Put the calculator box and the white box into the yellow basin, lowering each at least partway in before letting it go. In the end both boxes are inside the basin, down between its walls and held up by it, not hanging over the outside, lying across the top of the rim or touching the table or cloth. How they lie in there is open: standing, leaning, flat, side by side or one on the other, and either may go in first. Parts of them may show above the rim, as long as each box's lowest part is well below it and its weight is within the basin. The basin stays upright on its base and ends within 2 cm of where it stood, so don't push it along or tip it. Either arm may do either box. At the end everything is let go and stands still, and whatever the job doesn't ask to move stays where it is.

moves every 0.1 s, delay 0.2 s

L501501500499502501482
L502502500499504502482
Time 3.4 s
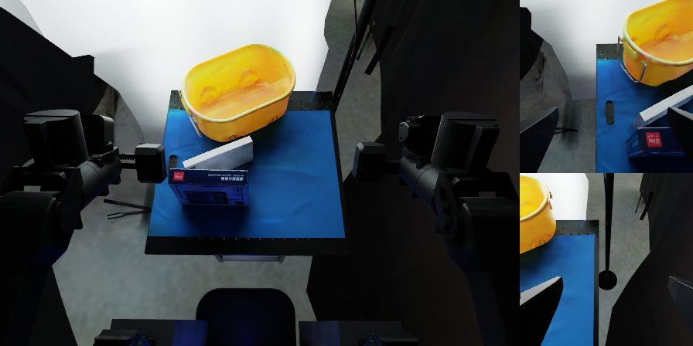C564 R563623323504564577600499496085 L439625324503566575600501496087

L507505500497510503495
L510508500496514504506
L514511500495520506500
L516513500494523508500
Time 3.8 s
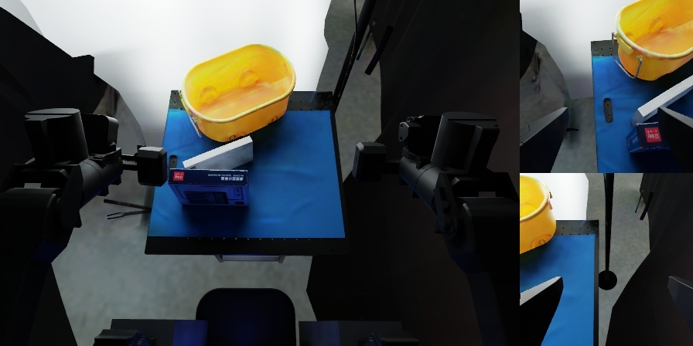C564 R563623323504564577600499496085 L441627324509569572599504483066

L517514499493525509500
L518515499493526509500
L519514499493526508500
L519515499493526508500
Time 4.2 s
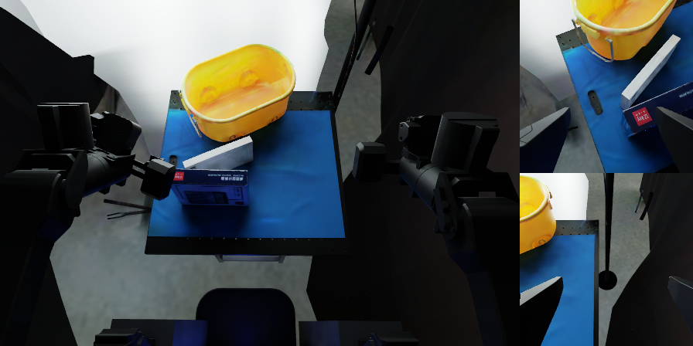C564 R563623323504564577600499496085 L448632324524577559587511451068

L518514499493526508500
L517515499493526509500
L517514499493527509500
L517514499493527508500
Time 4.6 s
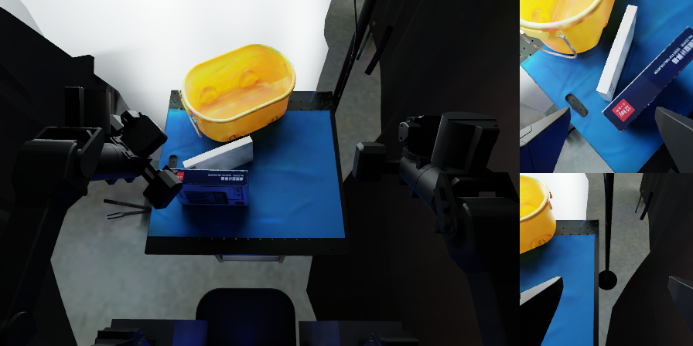C564 R563623323504564577600499496085 L454638323533584542565512425068

L518514499493526508500
L517515499493526508500
L516513499493524507500
L513512499494522507500
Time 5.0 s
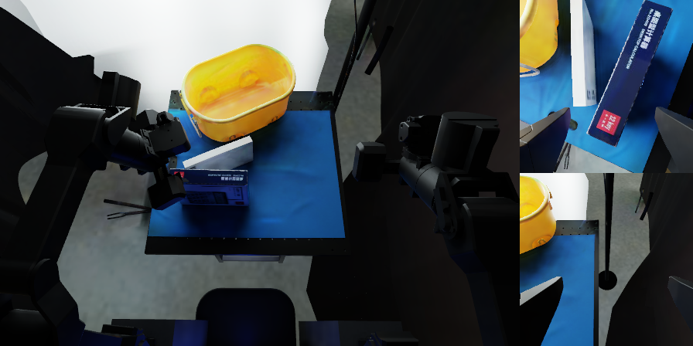C564 R563623323504564577600499496085 L462644323535592517528507404068

L510509500495517506500
L509507499496514504500
L505505500497509503500
L503503500499506502500
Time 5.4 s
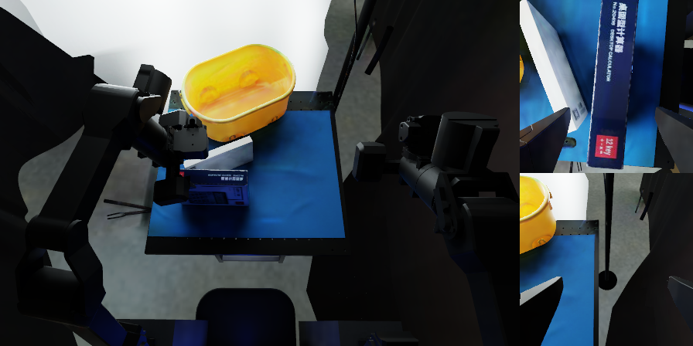C564 R563623323504564577600499496085 L467648323531595501502501400068

hold
hold
hold
hold
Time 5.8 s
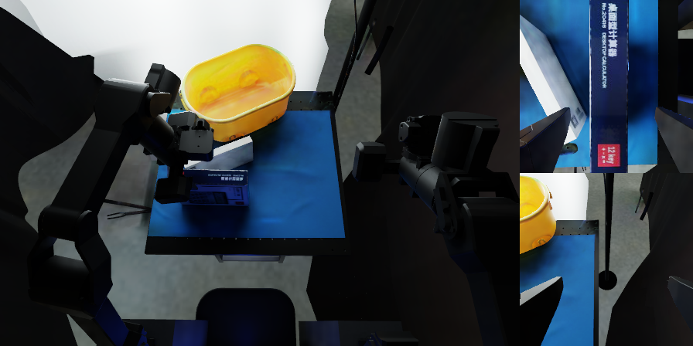C564 R563623323504564577600499496085 L468649322530596498497499400068

L501503500
L503507500
L506514501
L508519502501501499500
L507520501
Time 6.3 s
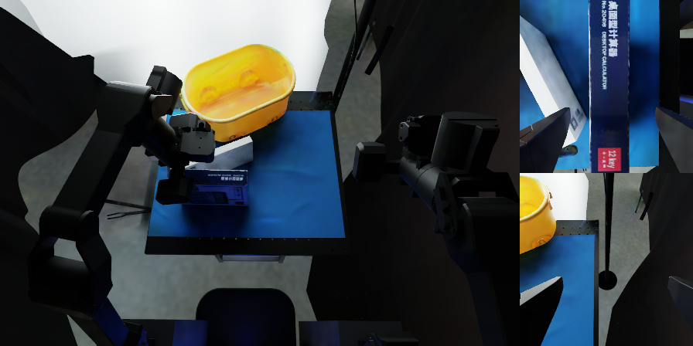C564 R563623323504564577600499496085 L469651322529596499496500400068

L506516501
L505510500
L503506500
L501503500500500500460
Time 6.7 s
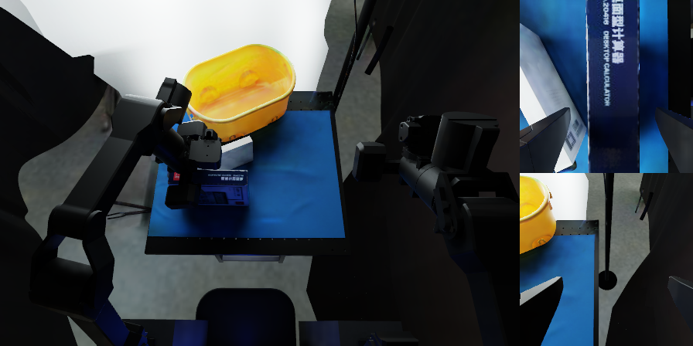C564 R563623323504564577600499496085 L471658323530595499495501400068

L500501500500500500460
L500500500500500500460
L500500500500500500469
L501500500500500500474
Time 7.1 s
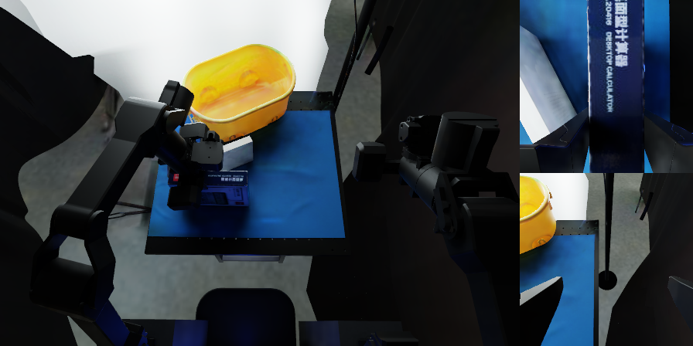C564 R563623323504564577600499496085 L471659323530595499495501400027

L500500500500500500475
L500500500500500500475
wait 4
L500497500
L500493500
L501483498501499500490
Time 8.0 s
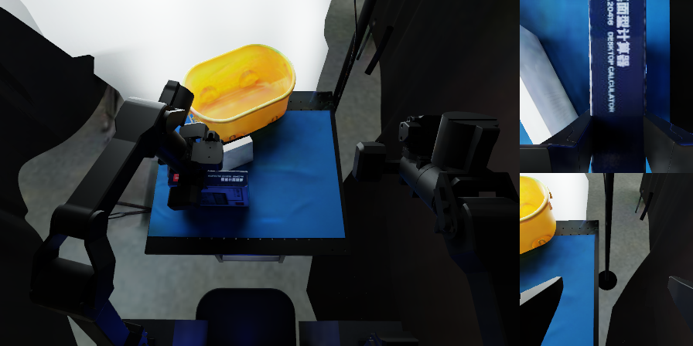C564 R563623323504564577600499496085 L471659323530595499496500400027

L503475497502498500490
L506467493503496500490
L508461489505495500490
L510456487508493500490
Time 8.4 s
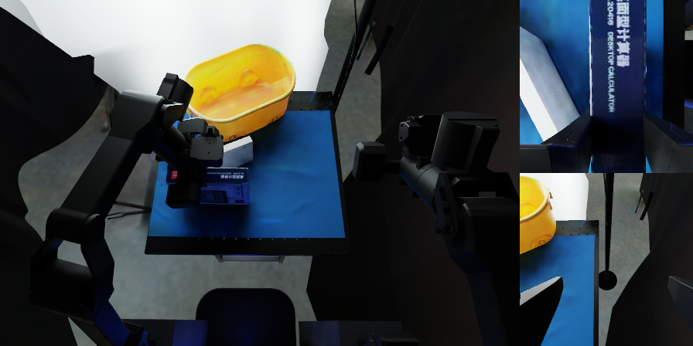C564 R563623323504564577600499496085 L472652322529596500497501400026

L511453488510492500490
L512455498512492500490
L512458507514493499490
L512463522517494498490
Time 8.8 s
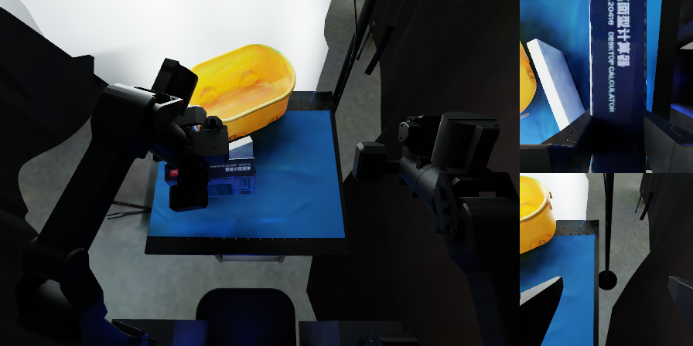C564 R563623323504564577600499496085 L477633318528595516508514401026

L513465533519494497490
L513471541521495497490
L511475545522496497490
L510482549520496497490
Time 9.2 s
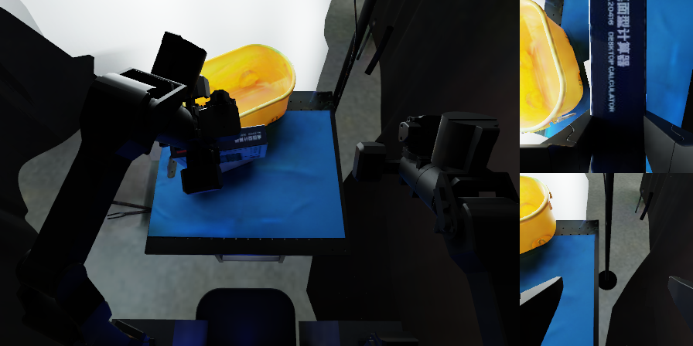C564 R563623323504564577600499496085 L482620329528587541516538409026

L509486550519495497490
L507495549515495497490
L504502548512495497490
L502508538507495498490
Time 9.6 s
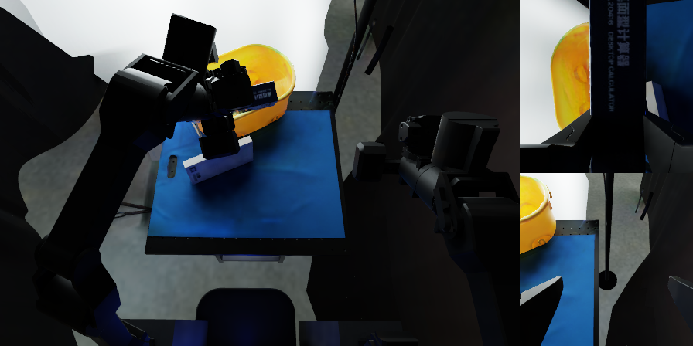C564 R563623323504564577600499496085 L486616349528572563523559422026

L502510530504496498490
L501506519502497498490
L501503511
L500500505
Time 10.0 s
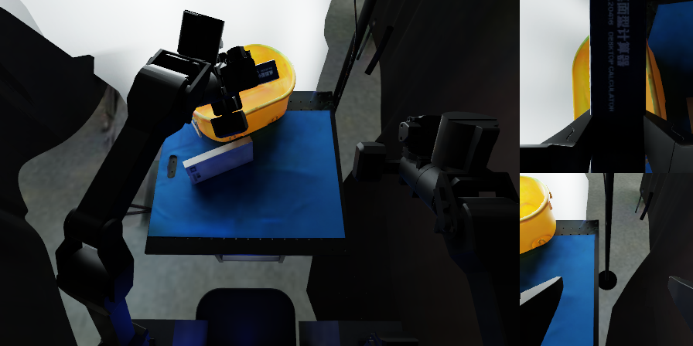C564 R563623323504564577600499496085 L487621361526568568528562427026

L500498502
L500498500
L501498500
L500497500
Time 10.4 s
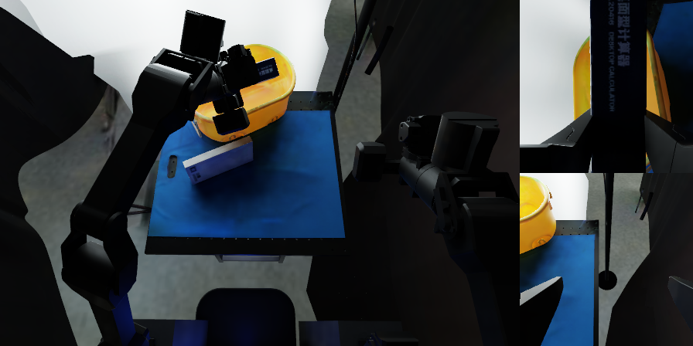C564 R563623323504564577600499496085 L487622363526568569529562428026

L500498500
L500498500
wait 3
L499503503
L499506505499499500490
L499513510498497499490
L499520514497496499490
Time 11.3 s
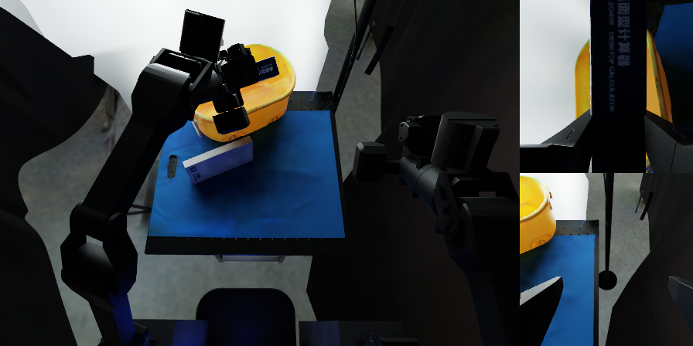C564 R563623323504564577600499496085 L487622364526567569530563428026

L497527520496495499490
L496531523495495499490
L496532523495494498490
L496532523496494498490
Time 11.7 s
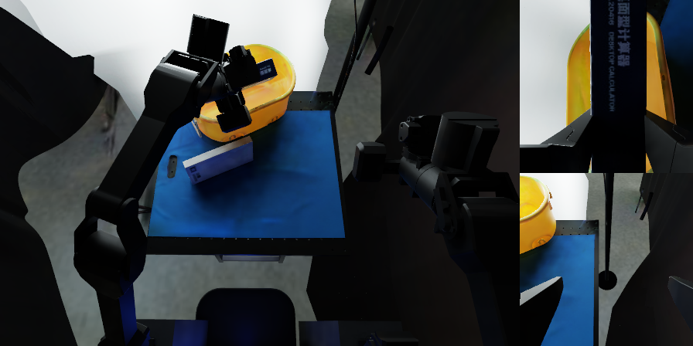C564 R563623323504564577600499496085 L487631369523570567534559427026

L496530520496495498490
L496528518496496498490
L497524513497496498490
L496521510497496499490
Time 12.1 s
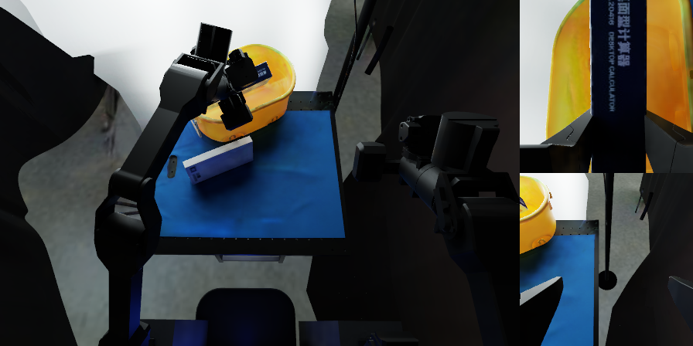C564 R563623323504564577600499496085 L485645378519574564542553426026

L497517507497497499490
L497514506
L497510503498499500490
L499505502
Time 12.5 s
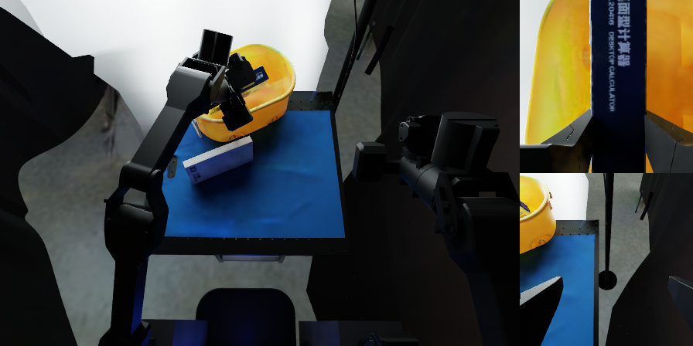C564 R563623323504564577600499496085 L484652381518576563545550426026

L500503501499499500525
L500501500500499499525
L500500500500500499523
hold
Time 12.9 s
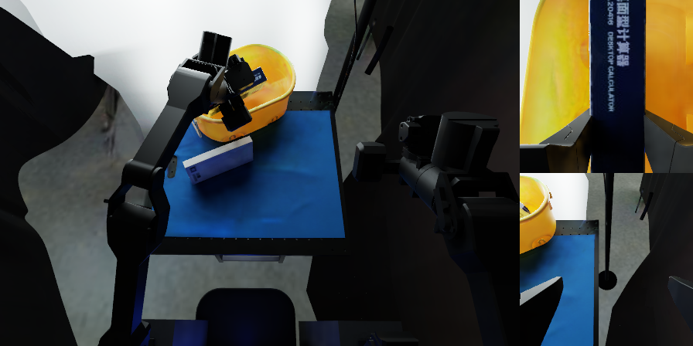C564 R563623323504564577600499496085 L483653382517576562547549427049

L500502500
L500502499
L500502499
hold
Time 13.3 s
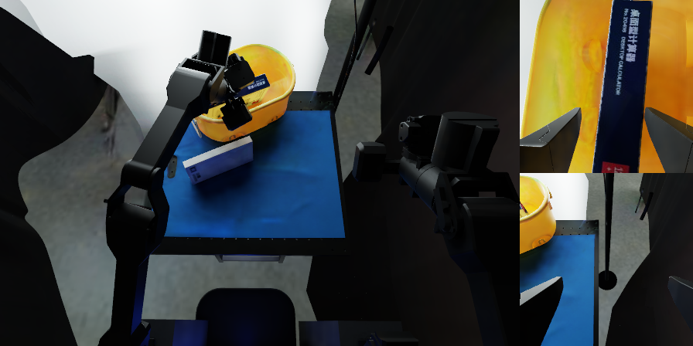C564 R563623323504564577600499496085 L483653382518576562547549427050

hold
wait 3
L500497497
L499494494
L497484488
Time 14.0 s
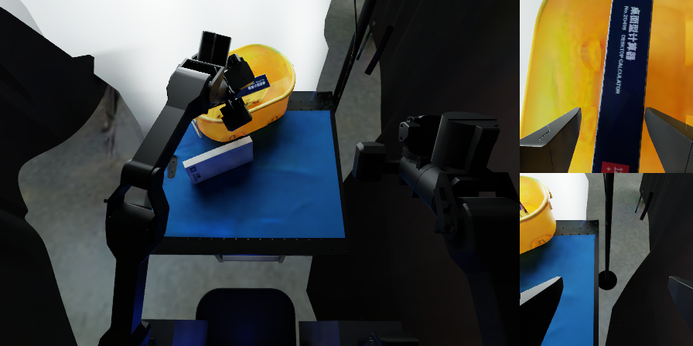C564 R563623323504564577600499496085 L483653382518577562547549426050

L495480482
L491476475497501499500
L489476469493502497500
L488488464488504495500
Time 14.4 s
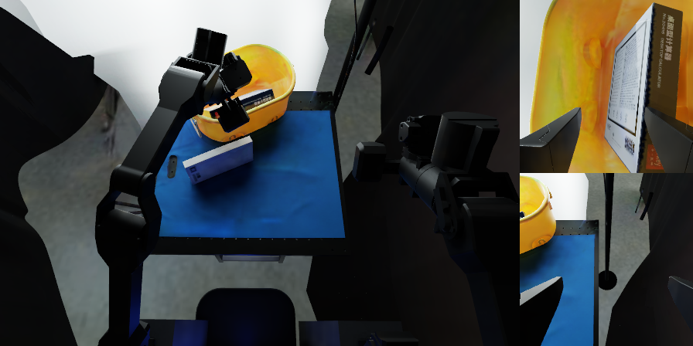C564 R563623323504564577600499496085 L481647377518577562547548426050

L489498463485505495500
L490512457481505494500
L491518451479506494500
L492524456483505494500
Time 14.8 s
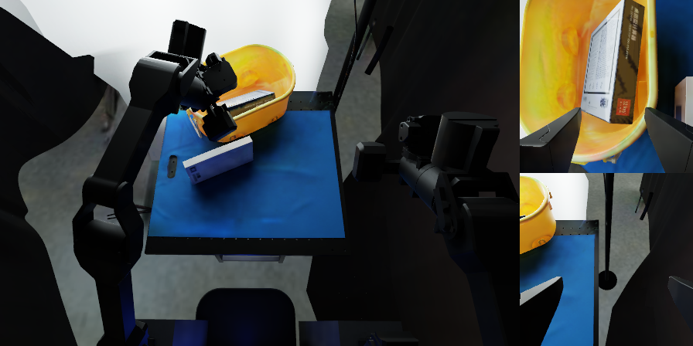C564 R563623323504564577600499496085 L476643360527586543546528416050

L493527463487504494500
L495526475491503495500
L496523482493503496500
L498515490496502497500
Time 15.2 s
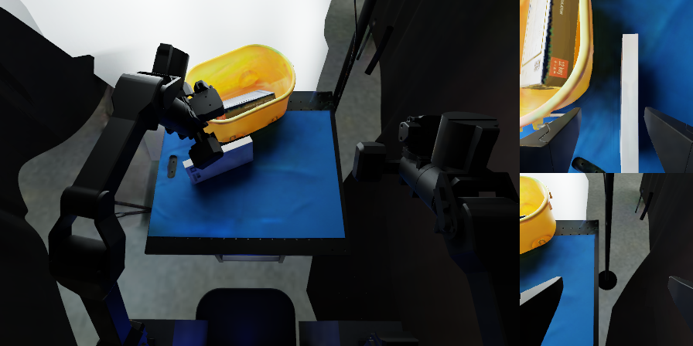C564 R563623323504564577600499496085 L473653345536590523542506410050

L499510495497501498500
L500504499
hold
hold
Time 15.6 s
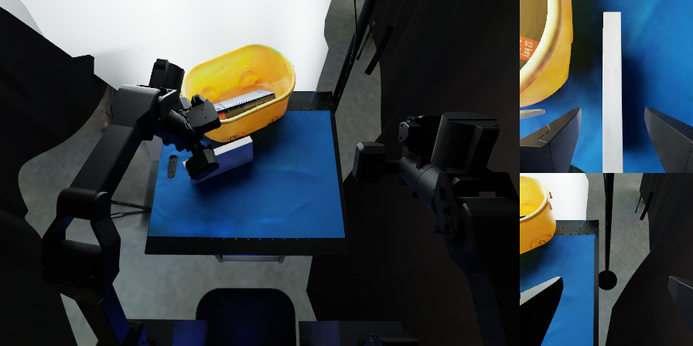C564 R563623323504564577600499496085 L472657342539590518541501409050

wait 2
L502503500
L503508501
L507515503
L508521505500501499500
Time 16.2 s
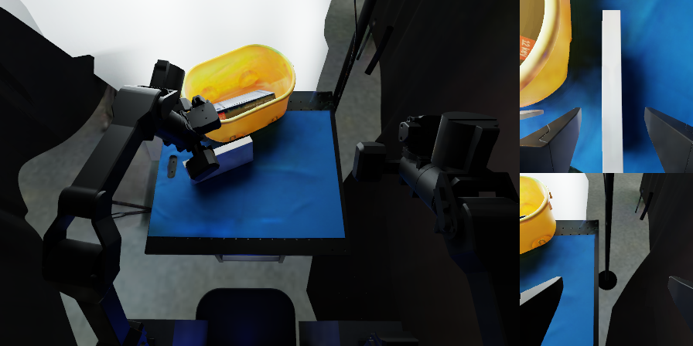C564 R563623323504564577600499496085 L473659342539590518540501409050

L507520504
L507517503
L505511503
L503507502
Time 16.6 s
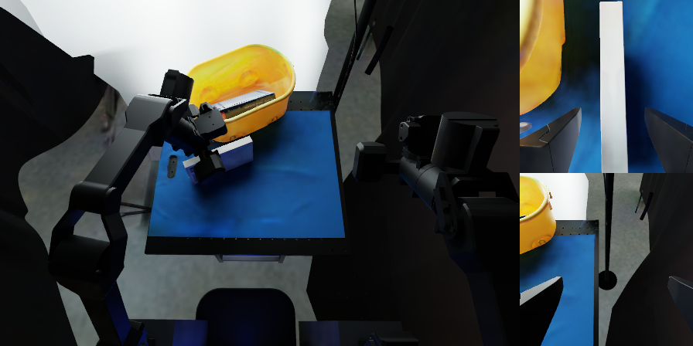C564 R563623323504564577600499496085 L475665344540590518540501408050

L500503501500500500460
L500501500500500500460
L500500500500500500465
L500500500500499500486
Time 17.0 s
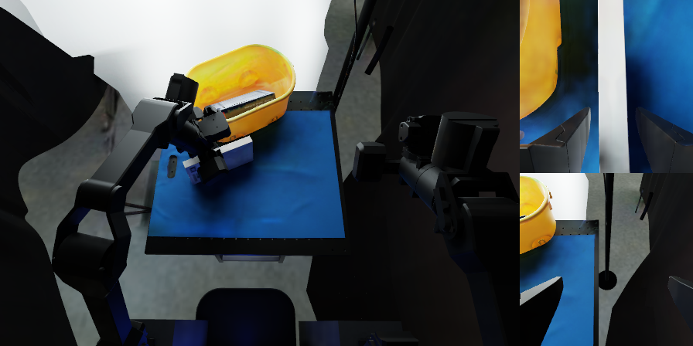C564 R563623323504564577600499496085 L477668344540590518539501408015

L500500500500500500490
L500501500500500500490
L500501500500500501490
hold
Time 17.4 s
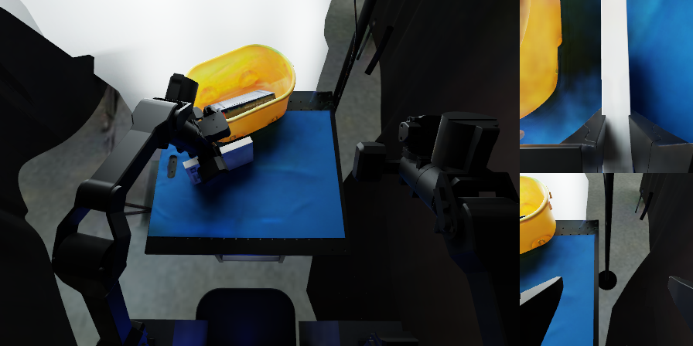C564 R563623323504564577600499496085 L477668344540590518540501408011

hold
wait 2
L500496500
L500491501
L503482500501500500490
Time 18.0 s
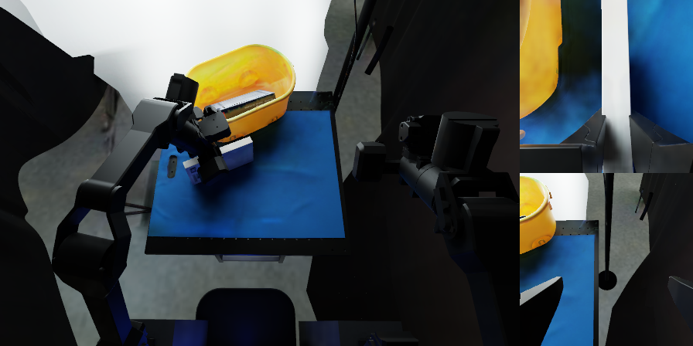C564 R563623323504564577600499496085 L477668344540590518540501408011

L505472500503500501490
L512460500505501502490
L515453499507501504490
L521448497510501506490
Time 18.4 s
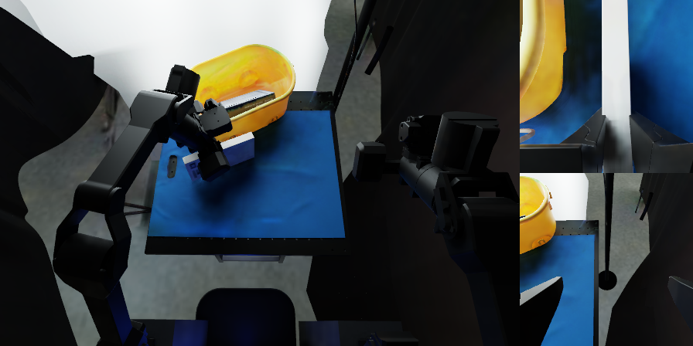C564 R563623323504564577600499496085 L479659344538590520539504408011

L523448496513501507490
L523450500518500507490
L524451503521500507490
L520462513522499507490
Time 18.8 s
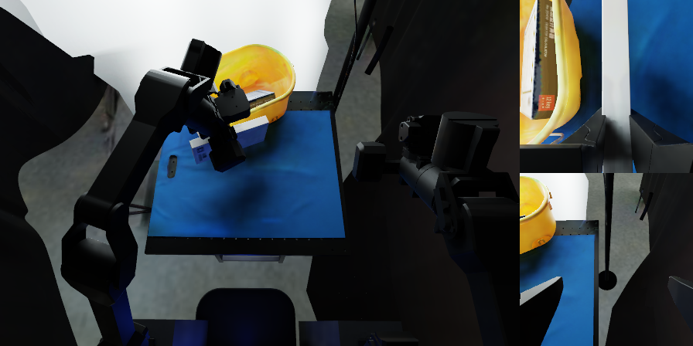C564 R563623323504564577600499496085 L488639344530589534536523409011

L516470521523498507490
L512483534523498507490
L510491542522498509490
L507502540515497508490
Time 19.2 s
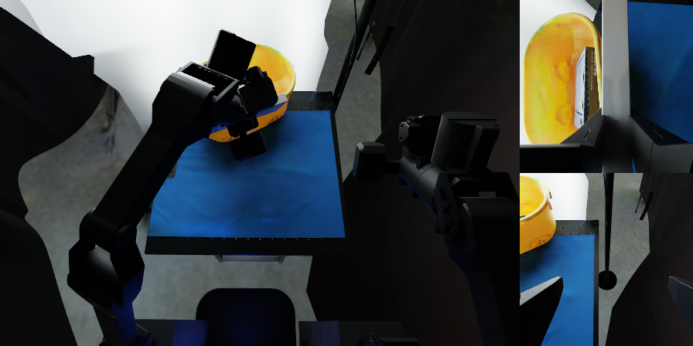C564 R563623323504564577600499496085 L495628350523579558533549420011

L505510533509497506490
L503509521505498503490
L502506512502499502490
L501501505
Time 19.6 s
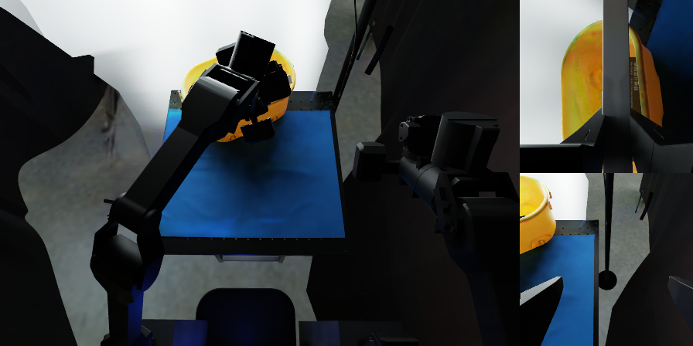C564 R563623323504564577600499496085 L498633365513569572529567431011

L501497502
L500497500
L500496500
L500497500
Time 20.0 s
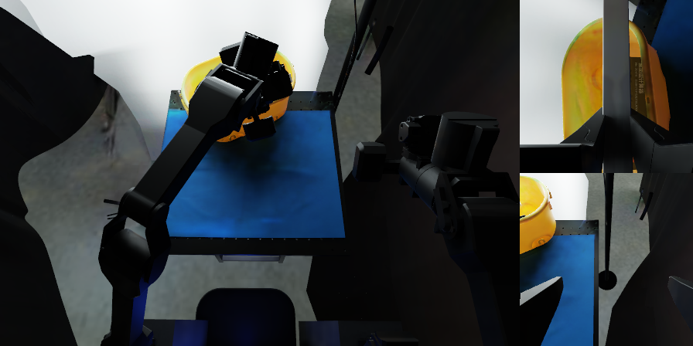C564 R563623323504564577600499496085 L498633366512569572528567431011

L500496500
L500498500
L499498500
hold
hold
